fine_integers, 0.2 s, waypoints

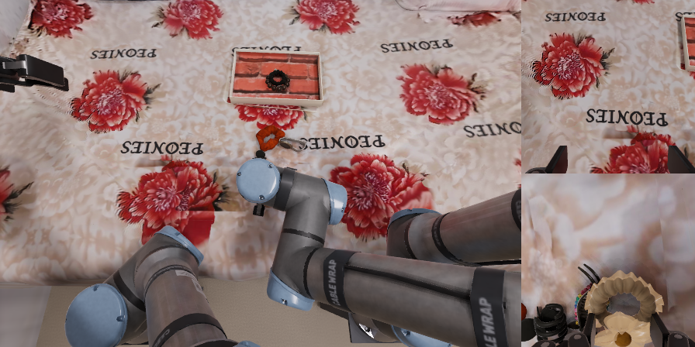R 304 -11 62, 27 -5 -96, -94 19 -28, 51. L 370 374 419, 47 2 -88, 2 -100 -1, 88. Camera 60 1 763, 39 0 -92, -1 -100 0
30386,-1068,6231,-18691,22771,-3204,5098,37035,37357,41889,-30350,-274,-7522,8756

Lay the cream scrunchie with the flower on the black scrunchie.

32533,-1361,10224,-18716,22760,-3137,1132,37036,37359,41892,-30350,-274,-7522,8760
